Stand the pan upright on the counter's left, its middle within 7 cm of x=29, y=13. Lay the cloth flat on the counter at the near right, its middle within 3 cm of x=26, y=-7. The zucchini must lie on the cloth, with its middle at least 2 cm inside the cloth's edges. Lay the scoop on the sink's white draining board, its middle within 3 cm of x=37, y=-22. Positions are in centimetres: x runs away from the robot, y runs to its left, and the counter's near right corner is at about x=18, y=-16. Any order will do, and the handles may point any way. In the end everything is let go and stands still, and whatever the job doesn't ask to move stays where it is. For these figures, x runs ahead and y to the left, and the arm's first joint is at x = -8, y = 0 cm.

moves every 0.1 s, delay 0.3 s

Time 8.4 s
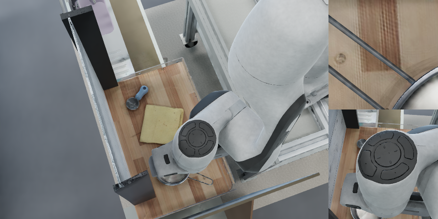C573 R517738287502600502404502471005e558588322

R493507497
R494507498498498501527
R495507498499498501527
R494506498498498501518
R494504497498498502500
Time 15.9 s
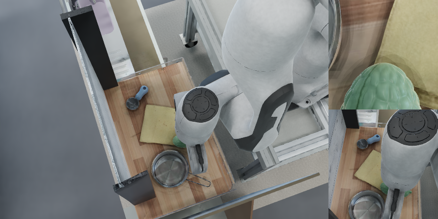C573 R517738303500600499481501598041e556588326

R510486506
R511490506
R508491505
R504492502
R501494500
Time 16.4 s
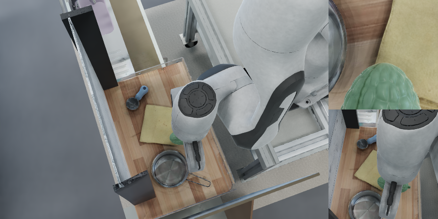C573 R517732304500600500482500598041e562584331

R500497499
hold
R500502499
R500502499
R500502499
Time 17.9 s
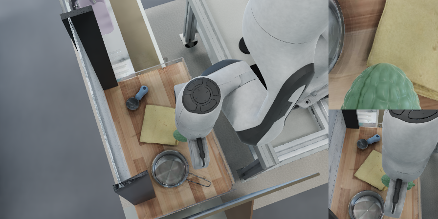C573 R518730305500600500480500598041e565583333

R444512524500482500500
R460523516500487499500
R475530508500492498500
R487530500500496498500
R492526496
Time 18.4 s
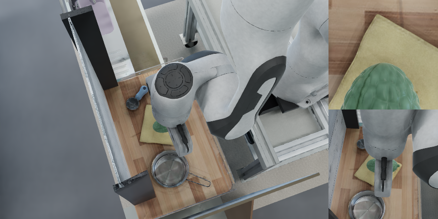C573 R501730313499600500460500592041e559585334

R493520495
R493516495
R493510496498499503500
R493506496498499503500
R493503496498499503526
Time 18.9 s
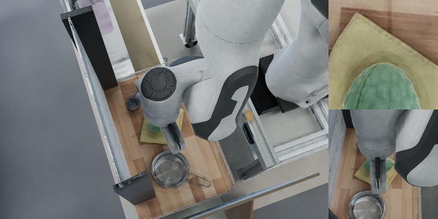C573 R500738314503600502457500590041e550590332

R493501496498500502526
R493501496498500502517
R494501497
R495502498
R497502500
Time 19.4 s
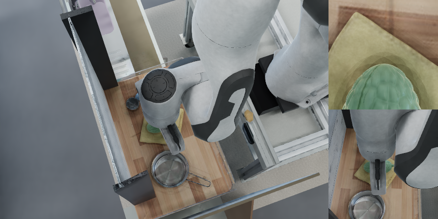C573 R500739314502600501457500590067e548591332

R498502500
hold
hold
hold
hold
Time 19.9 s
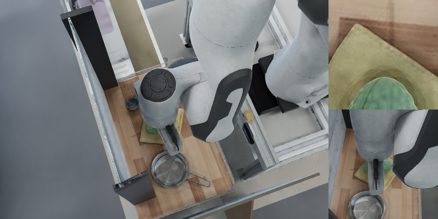C573 R498740313501600500457500590065e547591332

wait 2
R501492500
R501484500
R500468504
R500453508
R497454528501497499496
R494459547501496499500
R493470565501495499493
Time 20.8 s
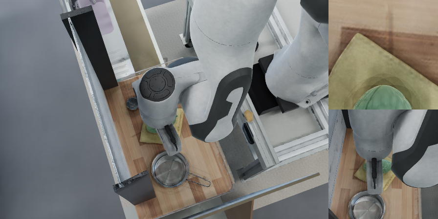C573 R496736313499600499457500590065e550590334

R493479574501494498500
R497486561501495497500
R501490544500496497500
R504492521500497497500
R506492506500498497500
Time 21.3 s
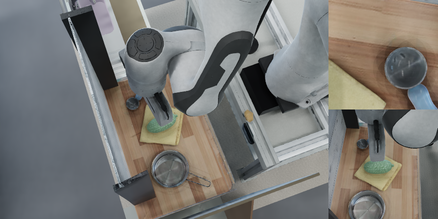C573 R489726334498600500451499587054e557585342

R507493499
R506493498
R506493498
R506493498
R505493498
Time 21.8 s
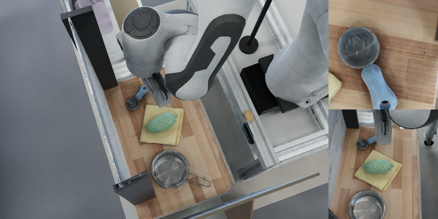C573 R489726340498600500449499586054e557584344

R503494498
R503497499
R502499501
R503501502
R503502502
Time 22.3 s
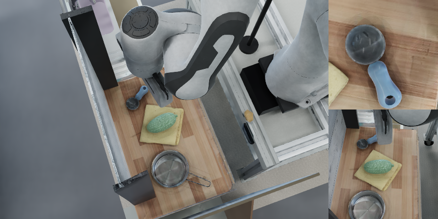C573 R490724339501600500448500586054e559583345

R502502501
hold
hold
hold
hold
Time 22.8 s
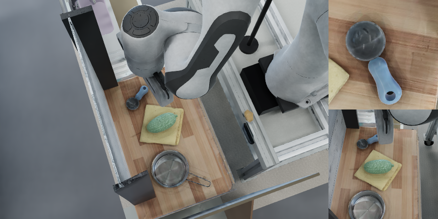C573 R491724340501600500449500586054e559584344

R496505499
R493510498500499501500
R488522496500497501500
R482534494500495501500
R481542495500495501500
R482547495500496500500
R485544496
R487539496
R488532497
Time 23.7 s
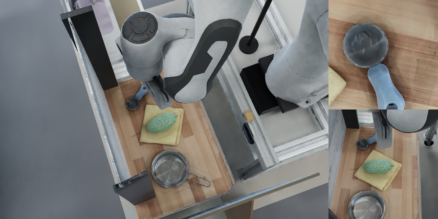C573 R489731339501600501445500584054e553587343

R489526497
R489519497
R490514497
R490511497499500502494
R491509497499500502494
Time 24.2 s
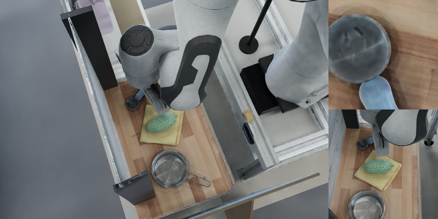C573 R488741338502600501445500583054e543593342

R492508498499500501487
R492508498499500501487
R493508498499500501487
R495507500499500501487
R498498501499500500487
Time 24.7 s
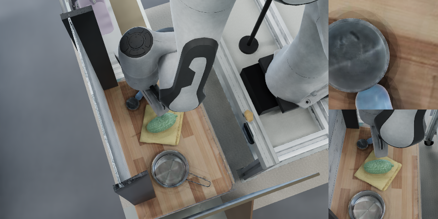C573 R487742338501600501445500583026e541594342

R501490502500500500488
R503473503500500499494
R505457505500500499494
R506452507500500499494
R509452510500500499504
